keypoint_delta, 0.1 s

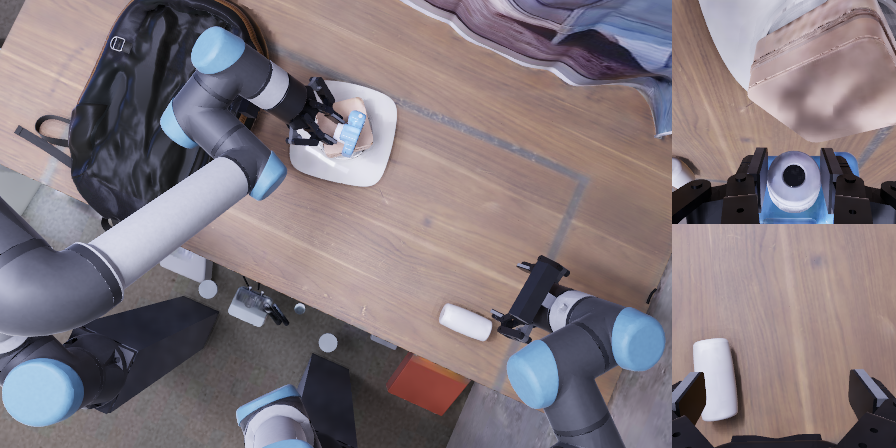R 302 1042 -61, -30 94 17, 51 1 86, 85. L -9 1114 239, 63 72 -28, 35 5 94, 31. Camera 1252, 0 100 5, 100 0 0

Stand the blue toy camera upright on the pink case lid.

R500500500498500496502500504 L492506523493494468513498526
